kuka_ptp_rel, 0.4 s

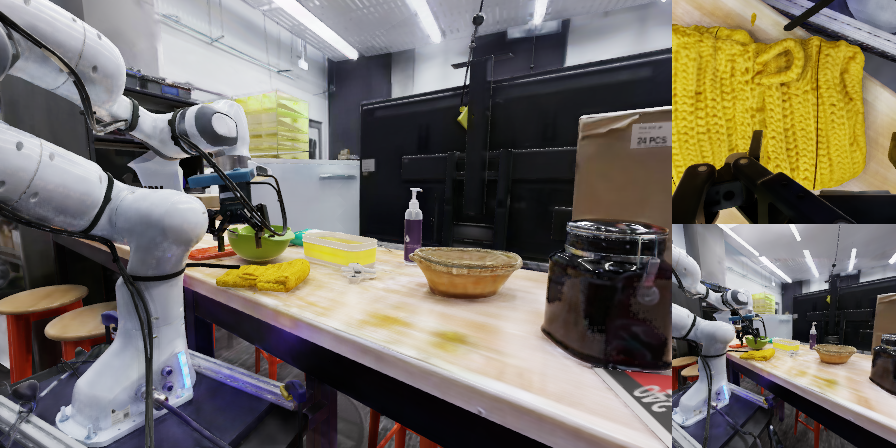R joints 1 -66 -1 -172 -9 101 -16, 200 -40 70, -9 -15 -98, -32 94 -11, 88. Camera -385 -579 235, 89 43 -13, 44 -90 0

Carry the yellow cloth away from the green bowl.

PTP_REL {A1 4.80, A2 1.51, A3 -4.93, A4 -3.70, A5 -4.66, A6 4.30, A7 1.73}
